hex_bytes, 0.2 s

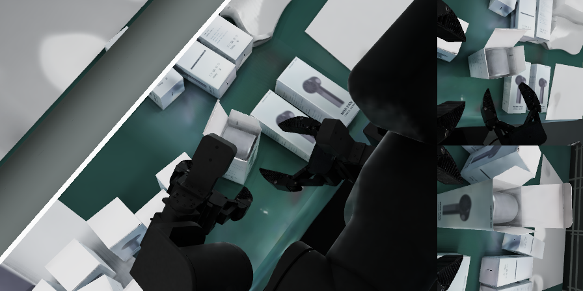R 101 1121 353, -77 55 33, 40 1 92, 94. L 3 997 257, 29 82 49, 86 0 -51, 80. Camera 1254, 0 95 31, 100 0 0

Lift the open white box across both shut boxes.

8167B080F8098497FE1B680080080080080080039B
